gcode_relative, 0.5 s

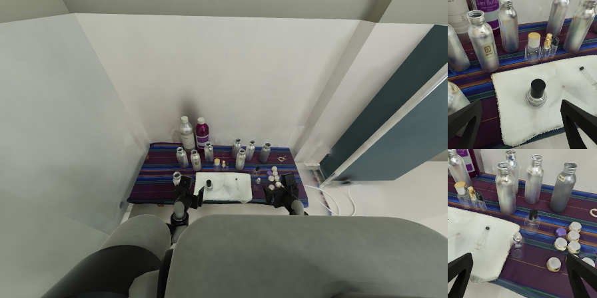R 378 -161 194, 86 26 -43, 28 -96 0, 89. L 380 189 163, 87 -23 -43, -25 -97 1, 76. Base. Camera 63 65 763, 68 -1 -73, 1 -100 2

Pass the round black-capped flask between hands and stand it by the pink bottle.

T2 G91 G1 X11.9 Y-18.8 Z-38.1 A0.2 B-1.5 C-3.8 S48.1
M100 (base) 0.3 0.3 0.0
